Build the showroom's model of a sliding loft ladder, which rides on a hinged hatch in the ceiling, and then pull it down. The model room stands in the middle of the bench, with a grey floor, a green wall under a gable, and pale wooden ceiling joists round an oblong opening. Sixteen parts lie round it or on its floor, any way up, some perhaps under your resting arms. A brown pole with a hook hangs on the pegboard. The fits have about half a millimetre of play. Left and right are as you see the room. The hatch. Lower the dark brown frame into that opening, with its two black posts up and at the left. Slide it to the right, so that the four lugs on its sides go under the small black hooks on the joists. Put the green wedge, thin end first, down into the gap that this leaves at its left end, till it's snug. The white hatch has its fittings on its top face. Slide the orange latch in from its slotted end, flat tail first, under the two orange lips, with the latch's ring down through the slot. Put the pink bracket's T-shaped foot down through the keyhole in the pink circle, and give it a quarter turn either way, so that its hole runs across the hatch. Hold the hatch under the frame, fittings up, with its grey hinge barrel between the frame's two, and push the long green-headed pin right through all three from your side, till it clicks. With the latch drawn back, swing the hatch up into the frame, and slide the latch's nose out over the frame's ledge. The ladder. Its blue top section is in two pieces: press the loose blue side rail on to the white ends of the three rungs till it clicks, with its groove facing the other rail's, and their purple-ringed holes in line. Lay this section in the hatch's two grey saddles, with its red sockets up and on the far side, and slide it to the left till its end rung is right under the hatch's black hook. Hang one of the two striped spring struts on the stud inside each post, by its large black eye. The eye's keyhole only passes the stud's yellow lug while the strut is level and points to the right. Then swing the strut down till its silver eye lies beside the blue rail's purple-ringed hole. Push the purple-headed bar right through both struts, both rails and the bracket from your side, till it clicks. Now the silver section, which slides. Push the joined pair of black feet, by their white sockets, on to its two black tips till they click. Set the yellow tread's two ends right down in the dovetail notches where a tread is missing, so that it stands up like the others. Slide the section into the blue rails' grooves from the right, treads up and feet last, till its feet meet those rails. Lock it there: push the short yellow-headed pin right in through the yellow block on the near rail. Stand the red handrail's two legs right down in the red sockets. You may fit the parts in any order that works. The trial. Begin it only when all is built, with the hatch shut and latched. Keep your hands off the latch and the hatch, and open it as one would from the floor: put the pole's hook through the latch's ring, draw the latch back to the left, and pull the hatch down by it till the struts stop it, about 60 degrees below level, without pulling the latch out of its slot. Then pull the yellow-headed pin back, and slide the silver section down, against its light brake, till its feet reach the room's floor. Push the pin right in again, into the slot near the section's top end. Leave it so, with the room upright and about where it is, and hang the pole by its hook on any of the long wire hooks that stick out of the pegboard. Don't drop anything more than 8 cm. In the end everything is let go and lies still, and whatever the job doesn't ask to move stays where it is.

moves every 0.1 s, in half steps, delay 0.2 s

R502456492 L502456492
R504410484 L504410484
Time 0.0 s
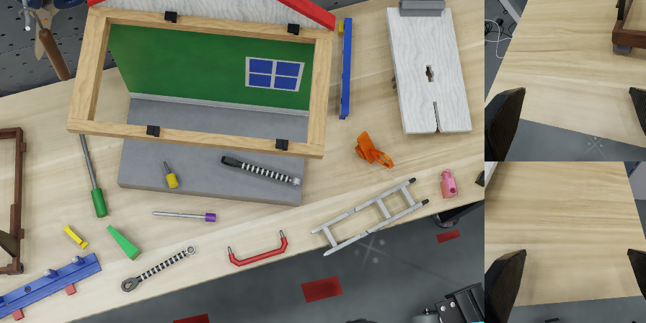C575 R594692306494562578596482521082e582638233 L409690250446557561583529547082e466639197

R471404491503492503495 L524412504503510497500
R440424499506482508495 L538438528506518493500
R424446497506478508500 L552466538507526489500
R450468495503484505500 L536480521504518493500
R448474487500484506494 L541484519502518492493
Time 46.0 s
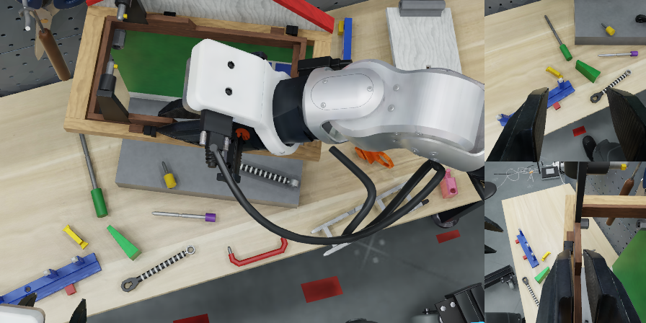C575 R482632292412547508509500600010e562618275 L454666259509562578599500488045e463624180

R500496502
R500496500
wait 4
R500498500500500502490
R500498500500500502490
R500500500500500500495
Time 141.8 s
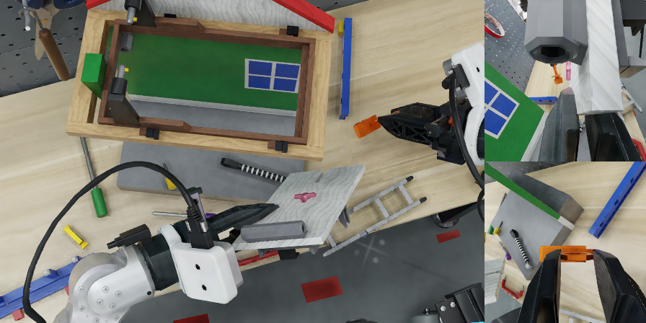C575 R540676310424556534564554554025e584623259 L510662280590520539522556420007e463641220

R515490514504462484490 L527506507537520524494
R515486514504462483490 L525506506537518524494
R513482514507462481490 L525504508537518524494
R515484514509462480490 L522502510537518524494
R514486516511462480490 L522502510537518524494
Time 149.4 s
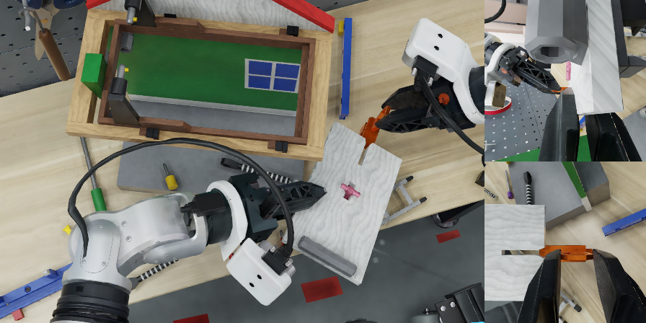C575 R538675308429570501537536585025e578618269 L521666285588539527467591474007e466639235

R497496497
hold
hold
hold
hold
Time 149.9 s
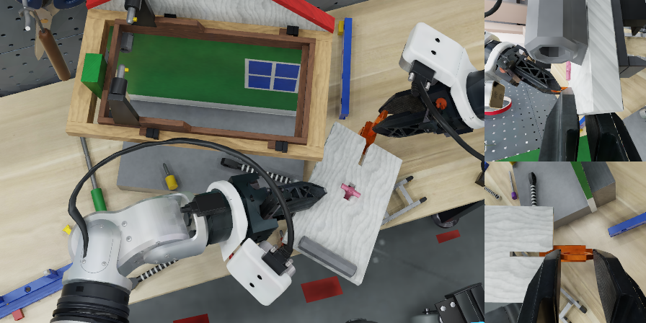C575 R537674307428570501537536585025e579617268 L521666285588539526467591474007e467639235

hold
hold
hold
R496496491
R491492479
R485488471
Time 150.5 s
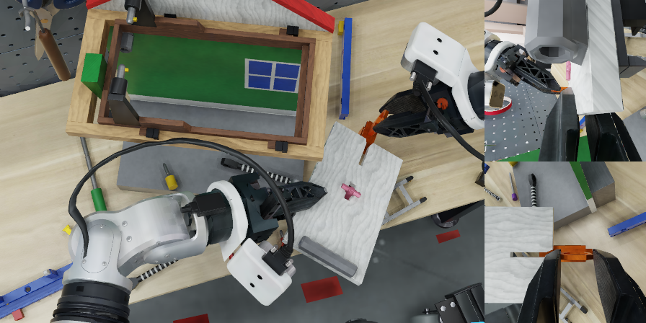C575 R537674306428570502538537585025e580617267 L521666285588539526467591474007e467639235

R481486468
R477486467500498502490
R471486468499496506490 L497500503
R467486467496494507490 L496502507
R466488471495492511490 L496502509
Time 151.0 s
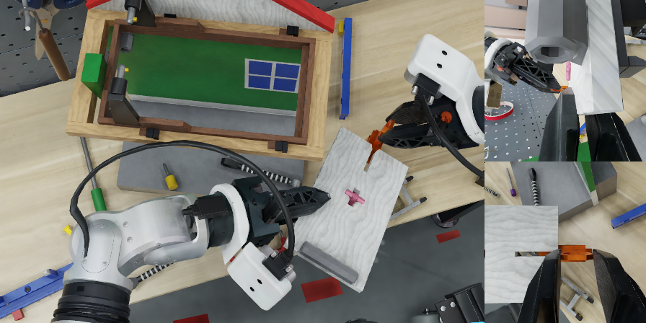C575 R538673303432573507543533584025e585615265 L522665283589538524468591475007e467639235

R463486468493490513490 L496504509500494502494
R461486465493490513490 L495504511500494502494
R458484462493490513490 L495504513500494502494
R455482460492488515490 L495504513499494504494
R454484461492488516490 L494506515501492504494
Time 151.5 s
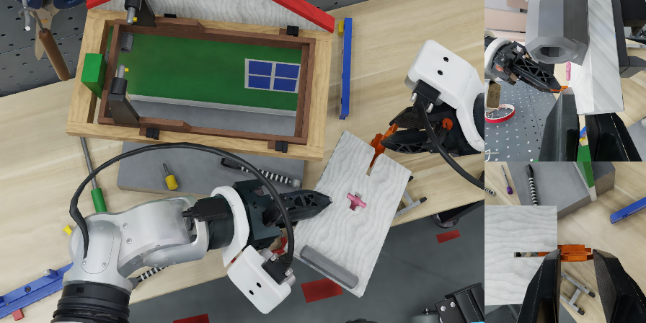C575 R539672302434575510546530584025e587613263 L522665282590537522468592476007e466639234

R456484464491486518490 L494506517501492504494
R455486466491486518490 L494508517501492504494
R455486466491486518490 L493508519500490506494
R455486466491486518490 L493508519499490506494
R455486468491486518490 L493506519499490506494
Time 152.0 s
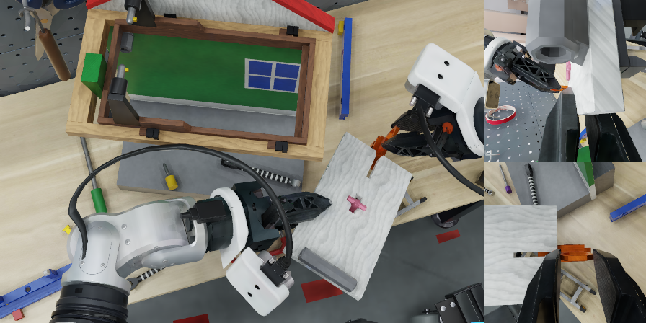C575 R539672301436576511548528583025e588613263 L522665281590537522468592476007e466639234

R455486468491484518490 L491506520499490504494
R455486468491484518490 L493506521501490504494
R455486468491484518490 L493508519501490504494
R455486468491484518490 L493508519501490504494
R455486468491484518490 L493508521499490504494
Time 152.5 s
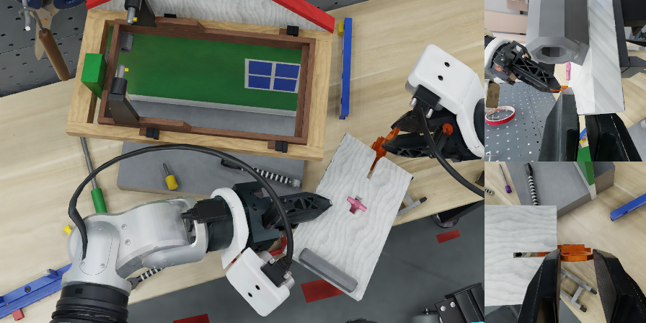C575 R539672301436576511548528583025e588613262 L522665281590537521468592476007e466639234

R456486468491486518490 L491508520499490504494
R456486468491486518490 L493508519499490504494
R500500500500500500490 L493506519501490504494
L493506519500490506494
R495500497 L491508518500490506494
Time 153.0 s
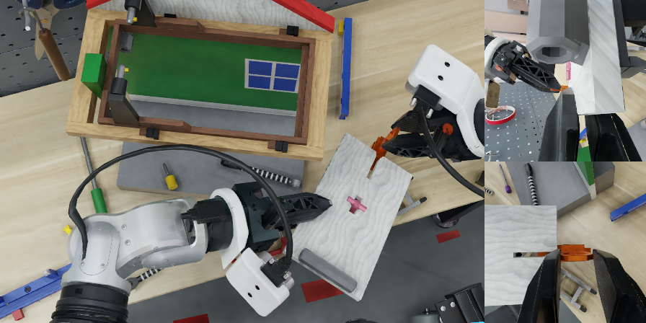C575 R539672301435576511548528583025e588613262 L522665281590537522468592476007e466639234

R491500494 L492506516499492504494
R490500491 L492506515499492504494
R490500491 L492508515499492504494
R490500491495496505490 L492506515499492504494
R492502492492498506490 L492506515499492504494
R491502494490498508490 L492506515500492502494
R491500494492498508490 L492506515500494502494
